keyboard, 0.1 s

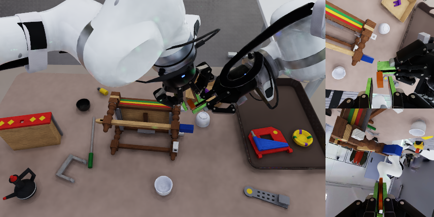R 87 511 413, -86 34 -38, 49 32 -81, 10. L 67 462 395, 30 94 15, 86 -33 38, 33. Camera 743, 0 78 63, 100 0 0

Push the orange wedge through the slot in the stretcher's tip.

R> x10 L> d1 f3
